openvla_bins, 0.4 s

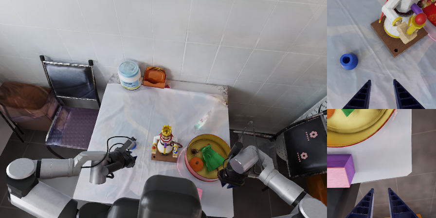R 314 391 1035, -7 62 78, 96 25 -11, 23. L -160 244 1090, 39 0 92, 77 55 -33, 35. Camera 1264, 2 -49 -87

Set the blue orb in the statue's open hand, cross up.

128 128 128 128 128 128 59 122 130 132 133 129 136 87
